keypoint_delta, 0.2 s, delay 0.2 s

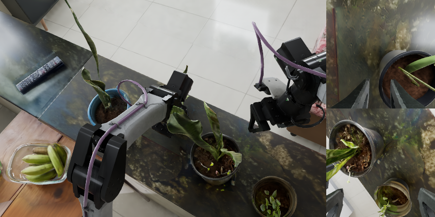R 129 732 356, -42 91 -2, 87 41 28, 80. L -134 879 459, -13 96 26, 51 -16 84, 22. Camera 947, -15 85 50, 98 17 0

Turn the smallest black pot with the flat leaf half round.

R500500500496498499504502501 L499508503498502489504499502
